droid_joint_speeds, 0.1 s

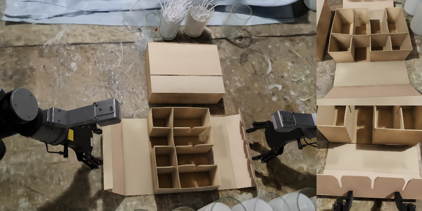R joints 64 66 -95 -80 34 -4 55, 393 -251 53, 3 58 -82, 100 -4 0, 70. L joints -63 58 86 -86 -31 9 -58, 411 165 88, -2 -58 -81, -100 3 0, 70. Camera 163 192 859, 40 -21 -89, -14 -97 17

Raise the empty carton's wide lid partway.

[0.08, 0.04, 0.03, -0.18, 0.01, 0.16, 0.01, 0.00, -0.08, 0.00, -0.04, -0.14, -0.04, 0.18, -0.01, 0.01]
